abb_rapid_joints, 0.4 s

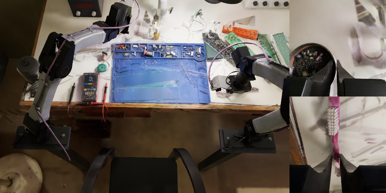R joints 12 84 43 -49 0 -83, 215 -419 17, 0 0 -100, 100 10 0, 13. L joints -35 136 106 -3 -15 -5, 544 104 60, 81 -25 -53, -34 -94 -7, 7. Camera -251 6 1006, 40 0 -92, 2 -100 1
T_ROB_R: MoveAbsJ [12.3,84.3,43.1,-49.1,-0.1,-83.2], vmax, fine, tool0;
T_ROB_R: g_MoveTo 13.4;
T_ROB_L: MoveAbsJ [-34.8,136.2,105.6,-2.6,-14.8,-4.6], vmax, fine, tool0;
T_ROB_L: g_MoveTo 6.9;

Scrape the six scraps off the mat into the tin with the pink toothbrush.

T_ROB_R: MoveAbsJ [11.6,84.9,43.0,-49.2,0.0,-83.4], vmax, fine, tool0;
T_ROB_R: g_MoveTo 0.0;
T_ROB_L: MoveAbsJ [-36.2,139.1,106.4,-0.5,-10.7,-5.6], vmax, fine, tool0;
T_ROB_L: g_MoveTo 0.0;
